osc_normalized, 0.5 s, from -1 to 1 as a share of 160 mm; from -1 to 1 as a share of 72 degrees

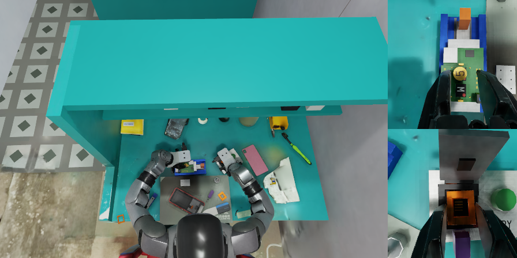R 322 -144 45, 47 14 -87, 50 -85 13, 27. L 314 45 76, 3 -57 -82, -100 -4 -1, 25. Camera 9 27 1188, 39 -2 -92, -3 -100 1

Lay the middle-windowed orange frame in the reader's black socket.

[0.005, 0.008, -0.014, 0.081, -0.021, -0.006, 0.61, 0.000, 0.000, 0.000, 0.000, 0.000, 0.000, 0.42]
